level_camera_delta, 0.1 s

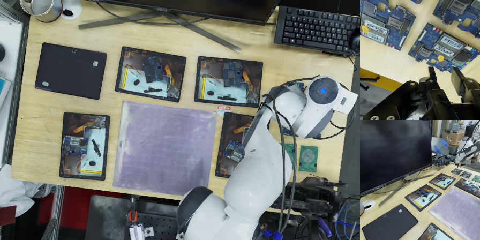R 510 1053 78, 42 91 3, -32 11 94, 27. Camera 1103, 0 100 -1, 100 0 0

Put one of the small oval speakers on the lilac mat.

R465495463507516509506
